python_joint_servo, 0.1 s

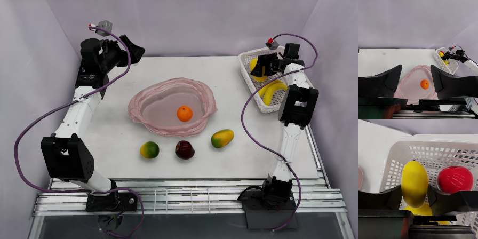R joints -15 146 126 -27 -40 -17, 614 -359 71, 66 49 -57, 43 -87 -25, 64. L joints -3 90 81 -1 22 -22, 483 202 346, 89 -42 -15, -32 -84 43, 84. Camera -181 10 958, 51 3 -86, -1 -100 -3
right.servo_j([-0.258, 2.553, 2.203, -0.479, -0.698, -0.295])
right.gripper.move(0.064)
left.servo_j([-0.056, 1.562, 1.421, -0.024, 0.378, -0.388])
left.gripper.move(0.084)

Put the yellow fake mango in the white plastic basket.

right.servo_j([-0.253, 2.580, 2.175, -0.442, -0.685, -0.294])
right.gripper.move(0.046)
